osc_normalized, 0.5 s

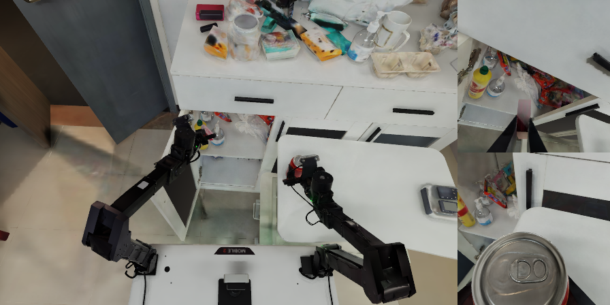R 341 -243 78, 89 16 -43, 17 -98 0, 66. L 431 125 172, 86 -27 -44, -2 -87 48, 9. Camera -107 41 949, 50 -2 -87, 0 -100 2

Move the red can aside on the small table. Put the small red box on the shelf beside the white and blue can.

[-0.014, 0.001, -0.031, -0.001, 0.012, 0.000, -1.00, 0.169, -0.291, -0.769, 0.444, 0.009, -0.220, 1.00]
